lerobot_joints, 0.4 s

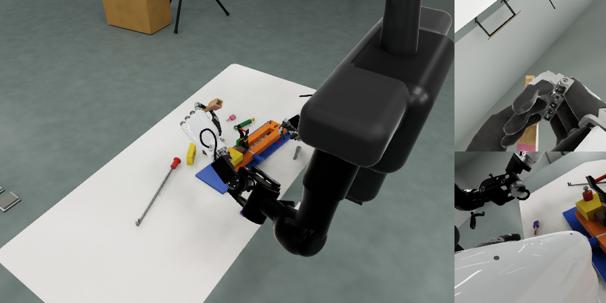R joints 0 -37 36 119 -63 -13 -21, 242 -60 121, 5 99 -14, 87 -11 -47, 27, tips -36 122 221, -31 165 205, -40 120 158, -60 125 150, -80 130 142. L joints -3 4 -66 -84 111 28 -22, 439 98 250, 42 -90 15, 68 42 61, 9, tips 36 132 219, 33 158 206, 41 123 159, 61 128 151, 82 134 144. Camera -118 796 841, 43 -62 -65, -82 -57 0
{"right_j1.pos": 0.0, "right_j2.pos": -36.9, "right_j3.pos": 36.2, "right_j4.pos": 119.2, "right_j5.pos": -63.0, "right_j6.pos": -13.3, "right_j7.pos": -20.9, "right_grip.pos": 28, "right_thumb_x.pos": -36.3, "right_thumb_y.pos": 122.4, "right_thumb_z.pos": 220.9, "right_index_x.pos": -30.5, "right_index_y.pos": 165.1, "right_index_z.pos": 204.5, "right_middle_x.pos": -39.5, "right_middle_y.pos": 119.9, "right_middle_z.pos": 158.5, "right_ring_x.pos": -60.1, "right_ring_y.pos": 124.9, "right_ring_z.pos": 150.0, "right_little_x.pos": -80.2, "right_little_y.pos": 130.0, "right_little_z.pos": 142.2, "left_j1.pos": -2.6, "left_j2.pos": 4.2, "left_j3.pos": -66.2, "left_j4.pos": -83.9, "left_j5.pos": 111.1, "left_j6.pos": 28.4, "left_j7.pos": -22.2, "left_grip.pos": 9, "left_thumb_x.pos": 36.3, "left_thumb_y.pos": 132.2, "left_thumb_z.pos": 219.2, "left_index_x.pos": 32.6, "left_index_y.pos": 158.1, "left_index_z.pos": 206.2, "left_middle_x.pos": 40.9, "left_middle_y.pos": 122.6, "left_middle_z.pos": 159.0, "left_ring_x.pos": 61.3, "left_ring_y.pos": 127.7, "left_ring_z.pos": 150.9, "left_little_x.pos": 81.7, "left_little_y.pos": 134.4, "left_little_z.pos": 144.4}

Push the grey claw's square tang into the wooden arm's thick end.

{"right_j1.pos": -1.2, "right_j2.pos": -37.8, "right_j3.pos": 36.1, "right_j4.pos": 119.9, "right_j5.pos": -72.4, "right_j6.pos": -11.3, "right_j7.pos": -22.5, "right_grip.pos": 35, "right_thumb_x.pos": -36.3, "right_thumb_y.pos": 122.5, "right_thumb_z.pos": 220.8, "right_index_x.pos": -30.5, "right_index_y.pos": 165.1, "right_index_z.pos": 204.5, "right_middle_x.pos": -39.5, "right_middle_y.pos": 119.9, "right_middle_z.pos": 158.5, "right_ring_x.pos": -60.1, "right_ring_y.pos": 124.9, "right_ring_z.pos": 150.0, "right_little_x.pos": -80.1, "right_little_y.pos": 130.0, "right_little_z.pos": 142.1, "left_j1.pos": -2.6, "left_j2.pos": 4.2, "left_j3.pos": -66.2, "left_j4.pos": -83.9, "left_j5.pos": 111.1, "left_j6.pos": 28.4, "left_j7.pos": -22.2, "left_grip.pos": 0, "left_thumb_x.pos": 36.3, "left_thumb_y.pos": 131.9, "left_thumb_z.pos": 219.4, "left_index_x.pos": 32.6, "left_index_y.pos": 158.2, "left_index_z.pos": 206.2, "left_middle_x.pos": 40.9, "left_middle_y.pos": 122.6, "left_middle_z.pos": 159.0, "left_ring_x.pos": 61.3, "left_ring_y.pos": 127.7, "left_ring_z.pos": 150.9, "left_little_x.pos": 81.7, "left_little_y.pos": 134.4, "left_little_z.pos": 144.4}
